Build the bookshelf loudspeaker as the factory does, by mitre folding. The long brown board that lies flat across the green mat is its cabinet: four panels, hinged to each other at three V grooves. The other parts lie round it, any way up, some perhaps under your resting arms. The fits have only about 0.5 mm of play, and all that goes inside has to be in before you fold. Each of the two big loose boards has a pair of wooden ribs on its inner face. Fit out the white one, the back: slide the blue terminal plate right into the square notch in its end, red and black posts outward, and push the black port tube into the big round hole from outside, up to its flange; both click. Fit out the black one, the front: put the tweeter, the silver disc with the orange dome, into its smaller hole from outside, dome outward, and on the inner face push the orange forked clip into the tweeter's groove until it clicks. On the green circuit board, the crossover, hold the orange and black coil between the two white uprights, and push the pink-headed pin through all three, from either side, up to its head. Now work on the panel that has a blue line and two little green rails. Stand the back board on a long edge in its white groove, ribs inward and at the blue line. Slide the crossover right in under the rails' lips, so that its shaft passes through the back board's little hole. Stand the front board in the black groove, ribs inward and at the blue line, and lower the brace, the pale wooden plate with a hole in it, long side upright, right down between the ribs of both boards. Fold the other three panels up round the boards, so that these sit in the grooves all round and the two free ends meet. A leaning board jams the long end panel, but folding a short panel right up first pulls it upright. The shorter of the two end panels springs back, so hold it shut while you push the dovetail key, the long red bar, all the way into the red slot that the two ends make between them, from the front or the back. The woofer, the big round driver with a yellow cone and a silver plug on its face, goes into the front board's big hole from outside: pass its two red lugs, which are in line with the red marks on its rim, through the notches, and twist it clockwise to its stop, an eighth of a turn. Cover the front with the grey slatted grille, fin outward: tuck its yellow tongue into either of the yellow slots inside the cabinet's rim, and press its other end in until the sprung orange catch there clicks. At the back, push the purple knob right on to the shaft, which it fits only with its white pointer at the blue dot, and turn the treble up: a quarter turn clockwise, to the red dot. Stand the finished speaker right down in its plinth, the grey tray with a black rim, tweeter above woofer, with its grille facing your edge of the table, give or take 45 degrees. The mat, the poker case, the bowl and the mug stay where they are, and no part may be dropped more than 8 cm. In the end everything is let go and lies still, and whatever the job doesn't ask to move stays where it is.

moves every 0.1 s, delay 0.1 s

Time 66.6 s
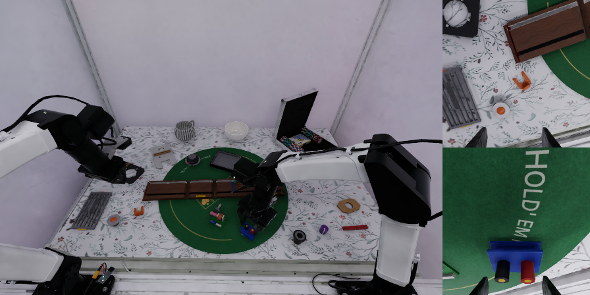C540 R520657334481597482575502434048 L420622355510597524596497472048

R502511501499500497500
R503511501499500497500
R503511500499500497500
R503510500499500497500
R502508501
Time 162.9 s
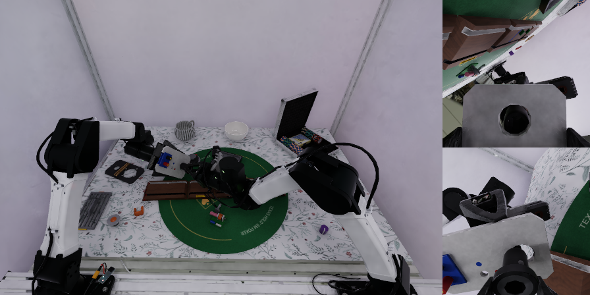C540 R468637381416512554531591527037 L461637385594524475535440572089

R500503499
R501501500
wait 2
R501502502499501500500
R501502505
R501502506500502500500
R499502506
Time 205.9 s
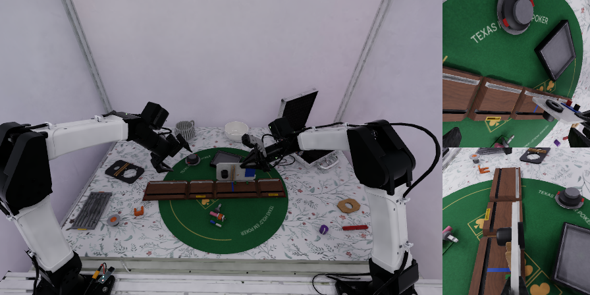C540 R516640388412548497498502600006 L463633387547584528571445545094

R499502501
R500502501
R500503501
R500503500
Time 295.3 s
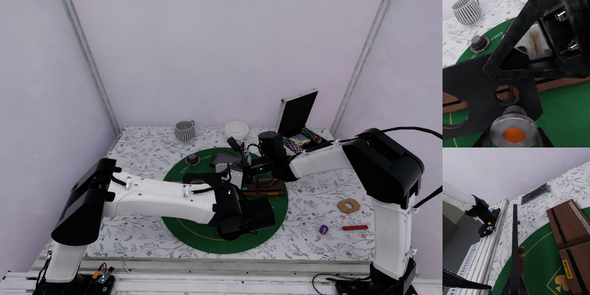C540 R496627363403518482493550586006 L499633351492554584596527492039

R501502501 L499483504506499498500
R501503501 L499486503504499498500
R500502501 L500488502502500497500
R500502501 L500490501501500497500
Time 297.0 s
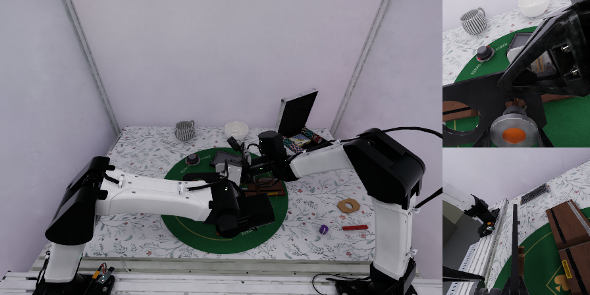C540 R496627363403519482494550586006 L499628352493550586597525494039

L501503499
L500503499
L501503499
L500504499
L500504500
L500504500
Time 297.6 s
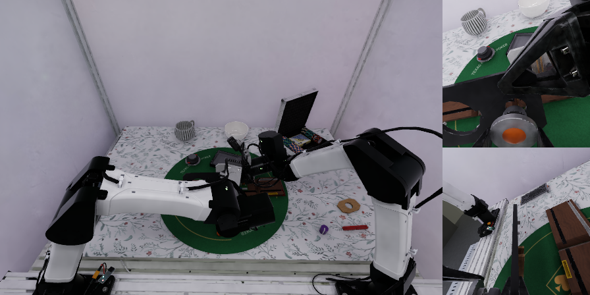C540 R496627363403519482494550586006 L499628352492550586597525494039

L500503499500500500490
L500503500500500500504
L500502500
L500502500
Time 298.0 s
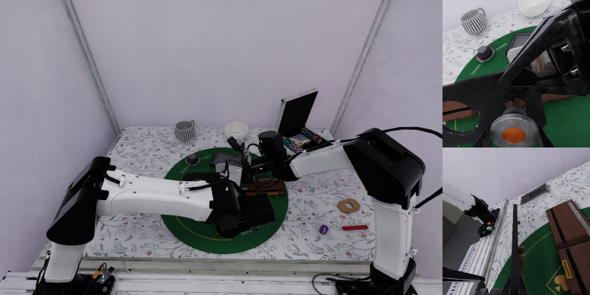C540 R496627363403519482494550586006 L499629352492550586596526494039

hold
hold
hold
hold
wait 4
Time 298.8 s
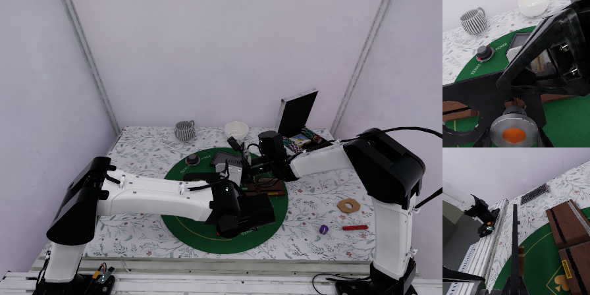C540 R496627363403519482494550586006 L499629352492550586597525494039

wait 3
L500501501
L500502503501500499500
L499503505
L499504506501499498490
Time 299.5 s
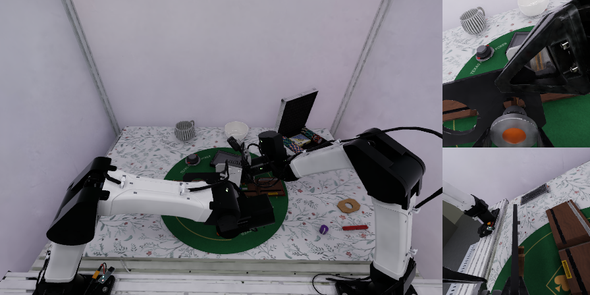C540 R496627363403519482494550586006 L499630352493550586597525494039

L500500506501499498504
L500497504
L500497503
L500497502
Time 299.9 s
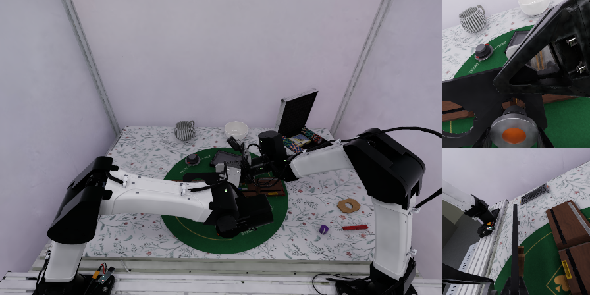C540 R496627363403519482494550586006 L499631353492550586597524495039

L500496502
L500496502
L500496501
L500496501
L500496501
L500496501
L500496501
L500497500
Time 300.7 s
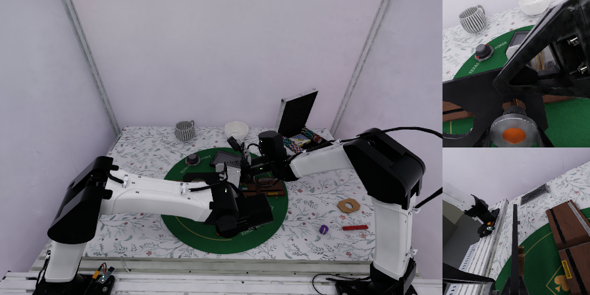C540 R496627363403519482494550586006 L499631354492550586597524495039

L501497500
L501496500
L500497500
L500497500
L501497500
L501497500
L500497500
L500497500
L500497500
L500497500
L500497500501500499490
L500497500501500499504
L500497500
L500499501500500500500
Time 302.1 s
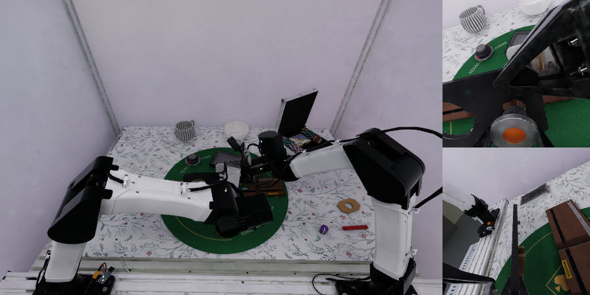C540 R496627363403519482494550586006 L499631354492550586597524495039

L499501502499500500500
L499501503498501500500
L499501504
L498501503
L498503501
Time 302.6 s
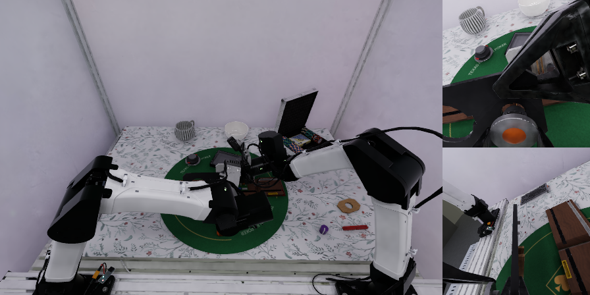C540 R496627363403519482494550586006 L499631354493549587597524494039

L498505500497501501500
L498505500497501501500
L498506500497500501500
L498505500
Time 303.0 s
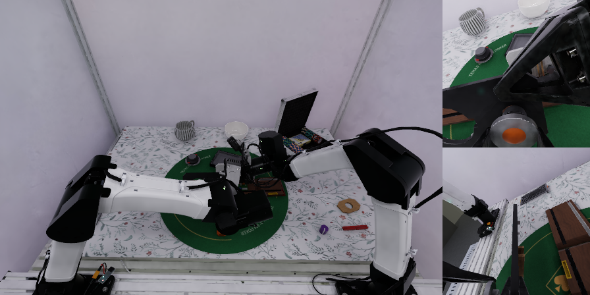C540 R496627363403519482494550586006 L499630355493549587597524494039

L498505500
L498505499
L498504499
L499503498499500501490
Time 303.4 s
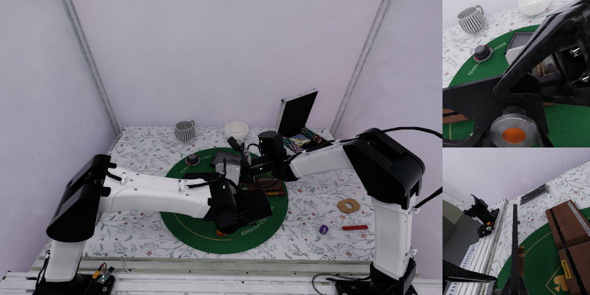C540 R496627363403519482494550586006 L499631355493551586597524494039

L499502498
L499501498500501501504
L499501498
hold
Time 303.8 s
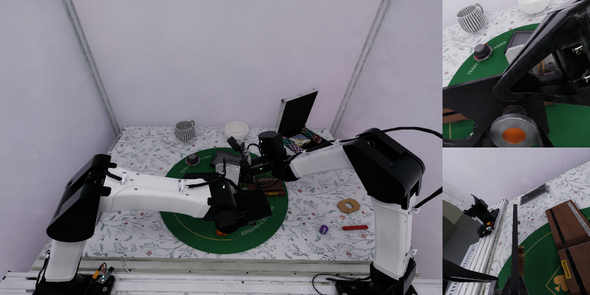C540 R496628363403519482494550586006 L499631355493551586597524494039

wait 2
L501500497500500500500
L502498495
L502499492
L503499490501501500500
L502499491
L501500496
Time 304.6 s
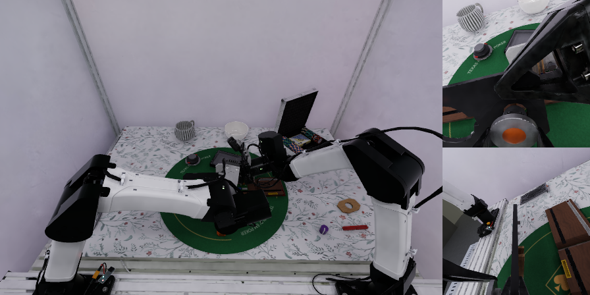C540 R496628363403519482494550586006 L498631354493551585597525493039

L500501501
L500501505
L502499504
L504497504502499497500
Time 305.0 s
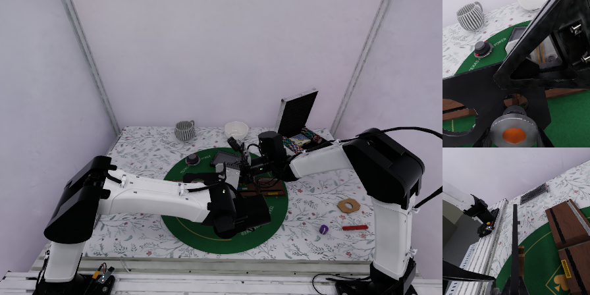C540 R496628363403519482494550586006 L498633353493552585596526492039

L504496504502499497500
L503496504502499498500
L503496504502499498500
L503496504502499498500
L503496504502499498500
L503496504502499498500
L503496504
L503496503
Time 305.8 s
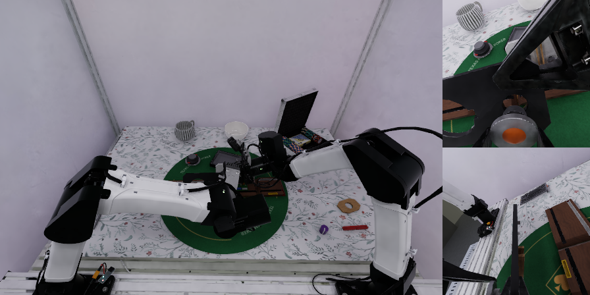C540 R496628363403519482494550586006 L498633353493552585596526492039

L503497503
L502498502
L500501501
L499502501
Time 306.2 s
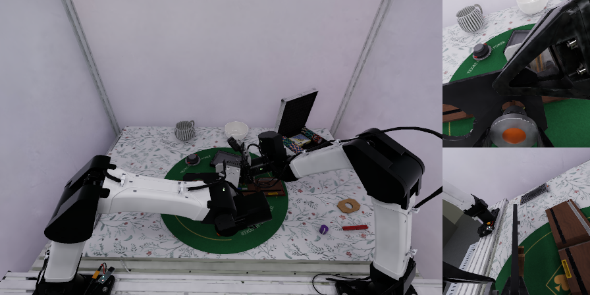C540 R496628363403519482494550586006 L499631354494551586597524493039

L499503500
L499503500
L499503500
L500504500
L500503500
L500503500
L500503499
L500503500
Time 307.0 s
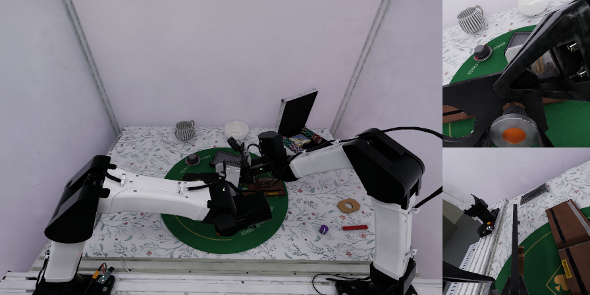C540 R496628363403519482494550586006 L499631354493550586597524493039

L499502500
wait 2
L499502501
L499502502499499501500
L499503503
L499504504
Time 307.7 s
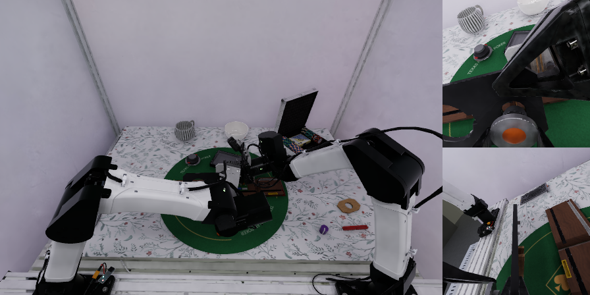C540 R496628363403519482494550586006 L499632354493550586597524493039

L498504505
L498504507499499501490
L498506509499499501504
L498507511
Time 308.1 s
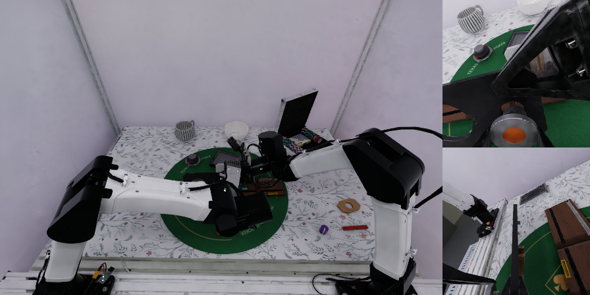C540 R496628363403519483495550586006 L499632354493550586597525494039

R500499498 L498507511
R500498497 L500500500500500500500
R499498496 L500500500
R499498495
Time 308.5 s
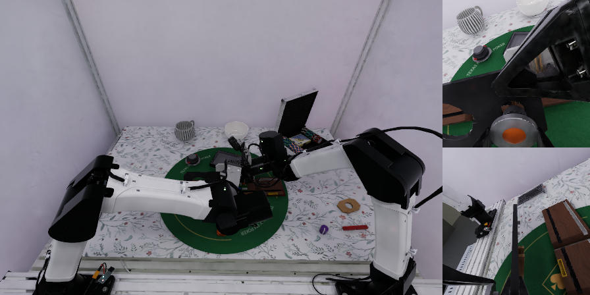C540 R496628364403519484496550586006 L499632355493550586597525493039

R499498495
R499499496
R499498496
R499498496
R499499496
R499499496 L500500500500500500490
R499499496 L500500500500500500504
R499499496
R499499496
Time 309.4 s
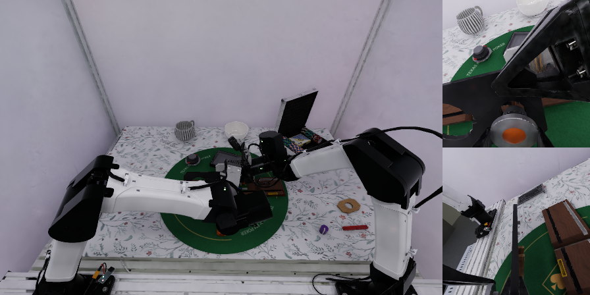C540 R496628364403519484496550586006 L499632355493550586597525493039

R499499496
R499499496
R499499497
R499499497
R499499497 L499502502
R499499497 L497503504501500501500
R499499497 L496503505
R499499497 L495504506
R500499498 L494503506
R500499497 L494503506
R499499497 L493502506
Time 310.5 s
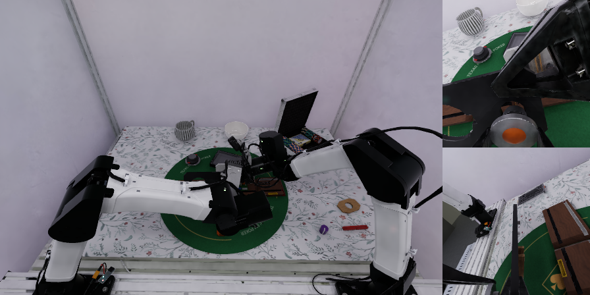C540 R496628364403519484495549587006 L499632355493549587596526493039

R499499498 L492501506
R499499498 L493503506
R499499498 L494504507
R499498498 L495504507
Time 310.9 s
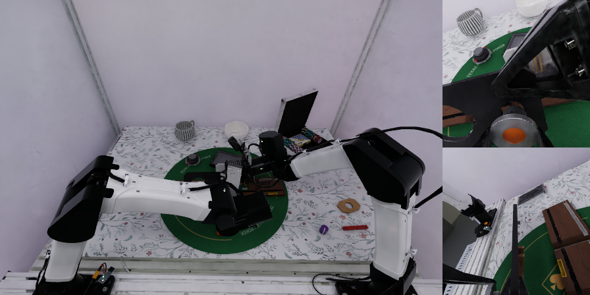C540 R496628364403519484495549587006 L499632355494549587596526493039

R499499498 L495505507
R499499498 L496503506
R499499498 L497501504
R499499498 L497501504
R499499498 L497501504
R500499498 L497501504
R499499498 L497501504
R499499498 L497501504
R499499498 L497501504
R499499498 L497501504
R499498497 L497501505
R499499497 L499500500
R499499498 L501499497500500499490
R499499498 L501499496
R500499498 L501498494500499499504
L500497493
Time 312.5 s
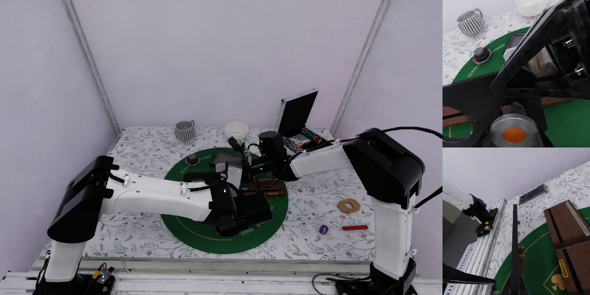C540 R496628363403519482494549587006 L499632354493549587596527492039

L499498497
R500500503 L498501502500498499490
R501500505 L498502505
R501500505 L498502505500499499504
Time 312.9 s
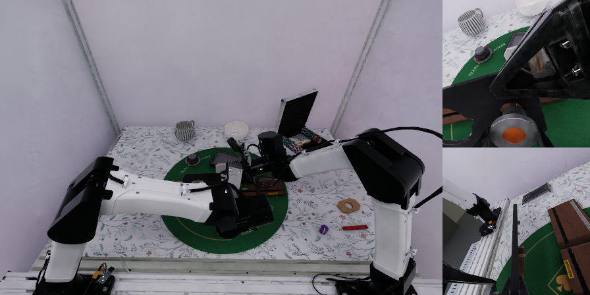C540 R496628362404519481492550586006 L499631353493549587596527493039

R501500504 L498502505
R501500504 L498502505
R501500504 L498502505
R501500505 L499502505500499499490
R501500504 L498502505
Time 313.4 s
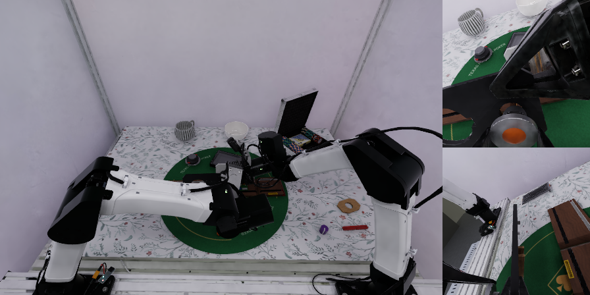C540 R496628362404519481492550586006 L499631353493549587596527493039

R501500504 L499502505501499499504
R501500504 L498502505
R501500504 L500501501
R501500504 L501499498500500499500
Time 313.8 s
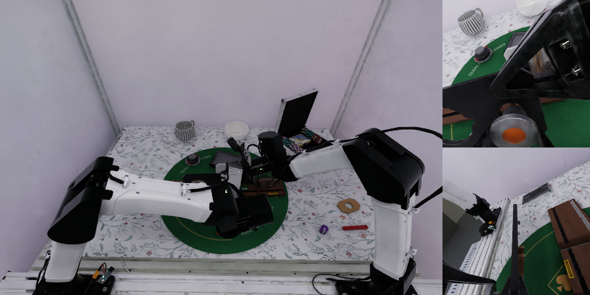C540 R496628362404519481493550586006 L499631353493549587596527493039

R501500504 L501499497
R501500504 L500498495499498498490
R501500504 L499497493498495497504
R501500504 L498498496498495498500
R501501505 L497501499499497499500
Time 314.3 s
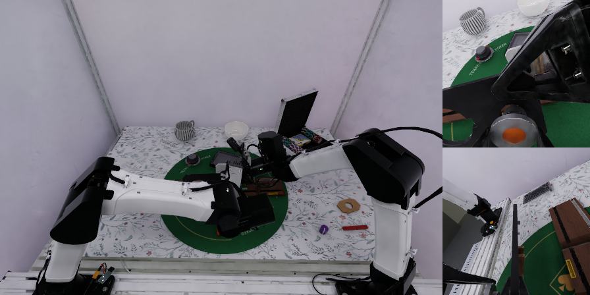C540 R496627362404518480492552585006 L500630353492549587597525495039

R501501505502503500495 L496504500
R501501505502503500495 L496504500499499500490
R501502505 L496504500
R500501505 L496504500499499501504
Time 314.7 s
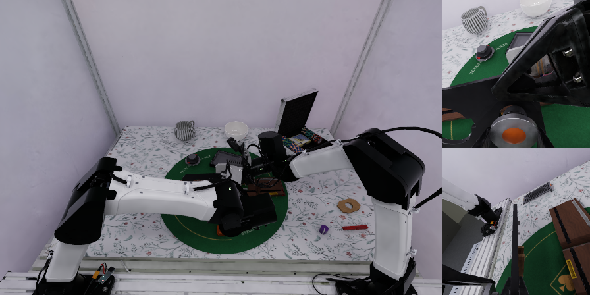C540 R496627362404518480492552585006 L500630353491549586597524496039

R500501505 L496504500
R500501505 L496504500
R500501505 L496504499
R500500504 L497503499499500501490
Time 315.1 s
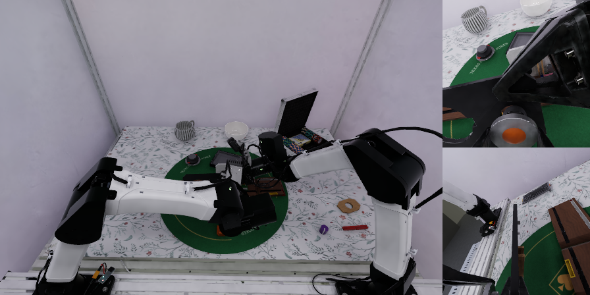C540 R496627362404518481493551586006 L500630354491549586597524497039

R500500503 L497503499
R500501503 L498503498499500501504
R500501502 L498503498
R501501502 L499501498
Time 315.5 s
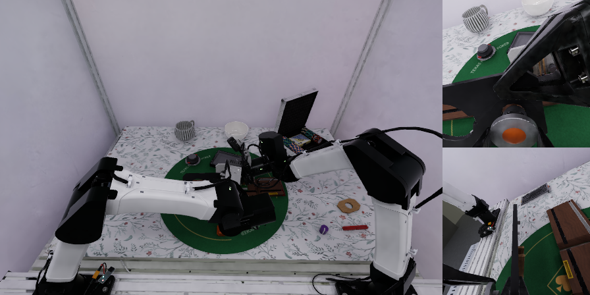C540 R496627363403518482494550586006 L499631354490550586597525497039

R501501502 L500501498499501500490
hold
L501501498499501499504
L501499499
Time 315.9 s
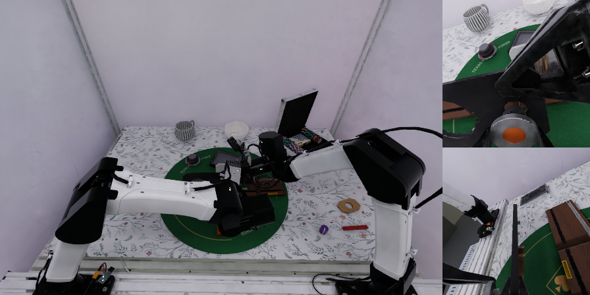C540 R496627363403519483494550586006 L498631354489550586597526497039

L502498499
L502498499
L503497499499501498490
L503497499
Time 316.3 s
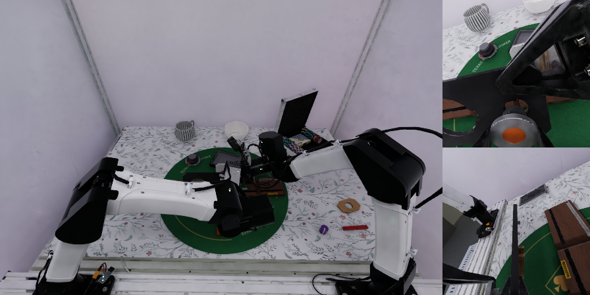C540 R496627363403519483495550586006 L498632354489550586596526497039

L502497499499500498504
L502496499
L501496500
L501495500501500499490
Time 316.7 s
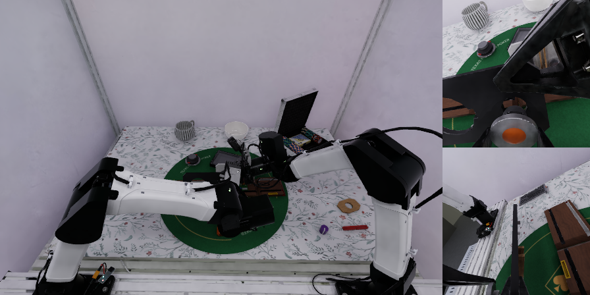C540 R496628363403519483495550586006 L498632353489551586597526497039

L501495500
L501495500501500499504
L500496502501502500500
L499496503501505501500
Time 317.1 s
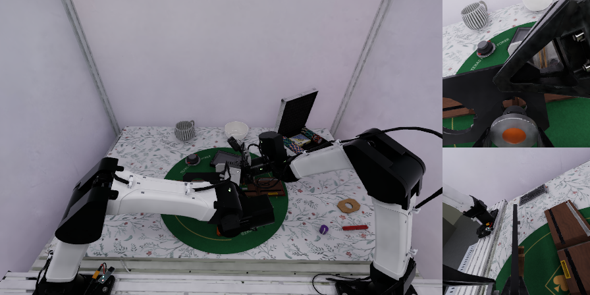C540 R496627363403519483495550586006 L498632353489551585597525497039

L499496503501504501500
L499499503501503501500
L501501503501501501490
R499501502 L499503503501500501504
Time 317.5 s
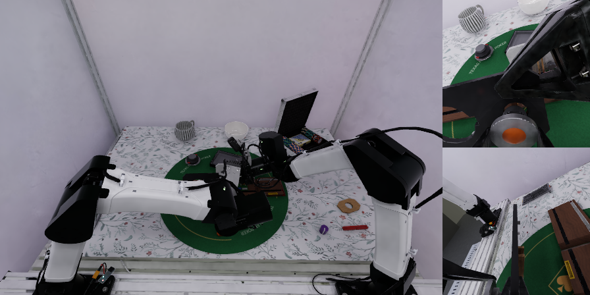C540 R496627362403518481492550586006 L499630353493551586597525493039

R499502502 L498504503
R499501502 L497504503
R500501503 L497503502500500502490
R500501503 L498502502
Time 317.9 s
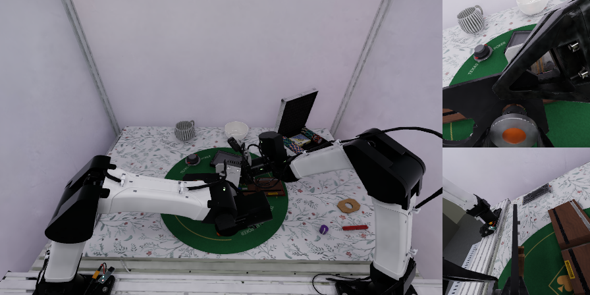C540 R496627362403518481493551586006 L499631354493551586597525493039

R500501503 L498501501500500501504
R499501502
hold
L499500499500500501490
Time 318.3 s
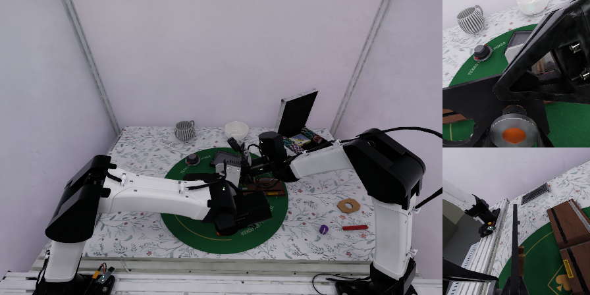C540 R496628363403519482494551586006 L499631354493551586597525493039

hold
L499500499500500501504
L498502500500499501500
L497504500499497500500
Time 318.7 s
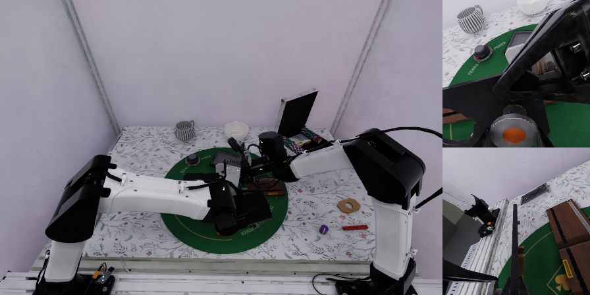C540 R496628363403519482494551586006 L499631354493551586597525493039

L497504501499498501490
L498505502
L498505503499499501504
L498506504
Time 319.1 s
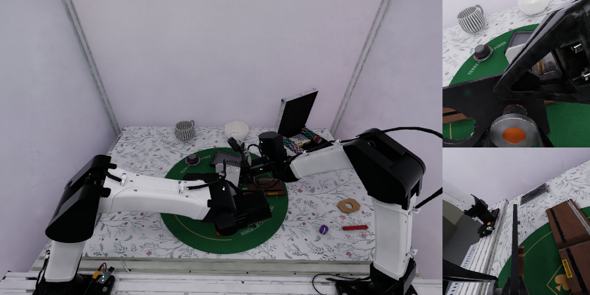C540 R496628363403519483494551586006 L499631354493551586597525493039

L498508507
L497509508499499501490
L497509508
R500499498 L500500500500500500504
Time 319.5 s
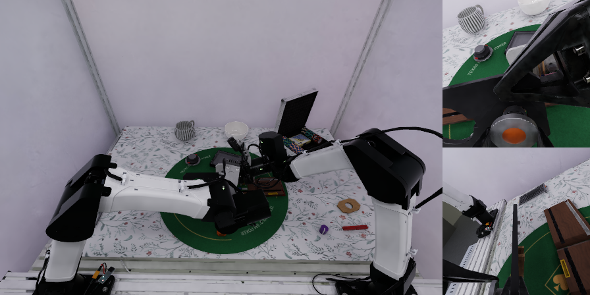C540 R496628363403519484496550586006 L498632356493550586597524494039

R500499498 L500500500
R500499498
R500499498
R500499498 L500500499500500500490
R500499498 L500500500500500500504
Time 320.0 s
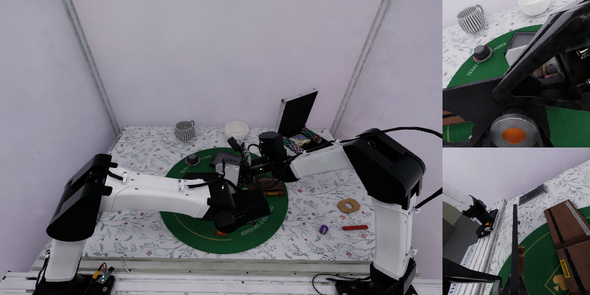C540 R496628363403519483495550586006 L498632356493550586597523494039

hold
hold
L500500500500500500490
hold
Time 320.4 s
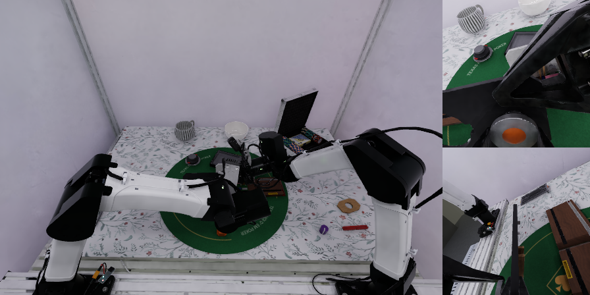C540 R496627363403518482494550586006 L498632356493550586597523494039

L500500500500500500504
hold
L500502502501500501500
L500504504502500502500
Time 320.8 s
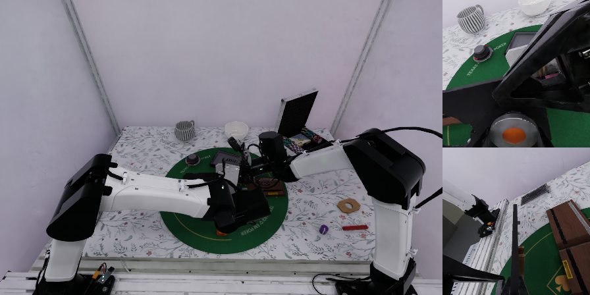C540 R496627363403518482494550586006 L498632356493550586597524494039

L499505505503500503490
L499506507503500502490
L499506508502499502504
L499506508
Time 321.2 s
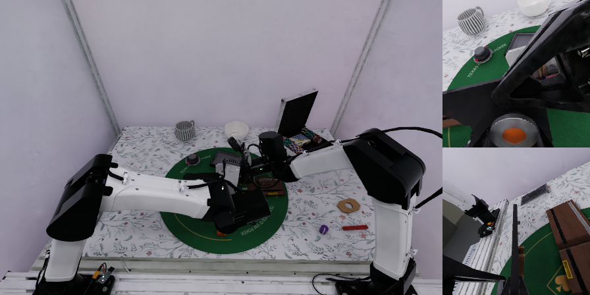C540 R496627363403518482494550586006 L498632357493549587597525494039

L499505506
L500505506
L500505505501499501490
L500505505
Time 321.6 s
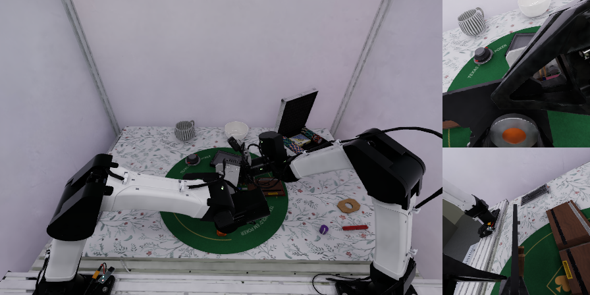C540 R496627363403518482494550586006 L498632357493549587597525494039

L500505505501499501504
L500505504
L500505503
L500504502501499501490
